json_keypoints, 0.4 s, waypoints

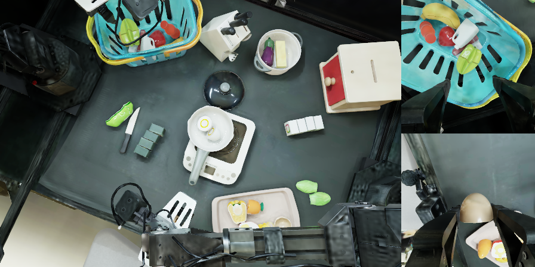R -237 21 79, 0 0 -100, 98 -18 0, 37. L 158 302 182, 0 0 -100, -94 35 0, 55. Camera -108 14 706, 14 5 -99, 37 -93 1
{"right": {"points": [-236.0, 21.3, 199.0, -264.4, 26.2, 79.1, -208.8, 15.8, 78.9]}, "left": {"points": [158.3, 302.7, 302.0, 123.1, 315.2, 182.0, 193.5, 289.0, 182.1]}}

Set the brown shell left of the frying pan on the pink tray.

{"right": {"points": [-165.1, -107.2, 220.1, -175.1, -105.3, 100.1, -155.8, -110.6, 100.1]}, "left": {"points": [158.4, 302.8, 302.1, 123.5, 315.2, 182.0, 193.1, 289.4, 182.1]}}
